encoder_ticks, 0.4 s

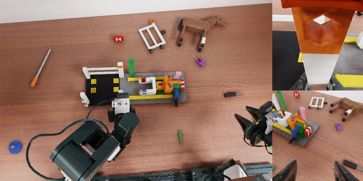R joints -67 61 44 -79 -63 -98, 189 -302 218, 79 41 -45, 46 -89 1, 43. L joints -45 107 19 59 -39 -20, 317 86 54, 92 -2 -40, -2 -100 1, 16. Camera 49 61 910, 33 -4 -94, -8 -100 1
1290,2744,2544,1144,1326,934,43,1541,3267,2259,2716,1607,1819,16

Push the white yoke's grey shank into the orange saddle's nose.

1290,2744,2544,1144,1326,934,42,1536,3267,2274,2689,1582,1802,0
